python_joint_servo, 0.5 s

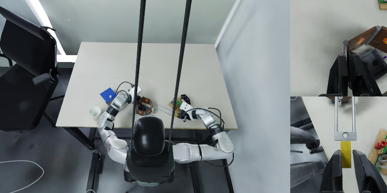R joints -11 -92 5 -18 59 28 51, 246 -179 121, 29 63 -72, 90 -43 -1, 13. L joints -64 43 -34 11 -37 57 -34, 379 51 92, 42 -60 -68, -81 -59 2, 4. Camera -163 33 1019, 51 -1 -86, 1 -100 2
right.servo_j([-0.191, -1.600, 0.088, -0.306, 1.034, 0.489, 0.890])
right.gripper.move(0.013)
left.servo_j([-1.111, 0.749, -0.588, 0.186, -0.648, 0.996, -0.591])
left.gripper.move(0.004)

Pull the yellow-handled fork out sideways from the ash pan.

right.servo_j([-0.184, -1.603, 0.081, -0.302, 1.039, 0.484, 0.890])
right.gripper.move(0.000)
left.servo_j([-1.142, 0.756, -0.576, 0.183, -0.653, 0.979, -0.605])
left.gripper.move(0.000)
